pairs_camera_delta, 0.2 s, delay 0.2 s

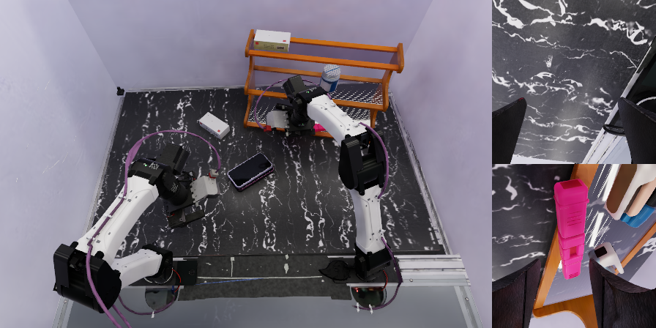R 213 -134 1070, 2 20 98, -11 -97 20, 48. L -191 138 891, 28 44 86, 27 82 -50, 91. Camera 940, -4 -50 -86

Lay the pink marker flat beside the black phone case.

R: position x=+6 y=+3 z=+29 rotation rx=+0.1 ry=-2.6 rz=-0.9 grip=-1 | L: position x=+0 y=+0 z=+0 grip=+1
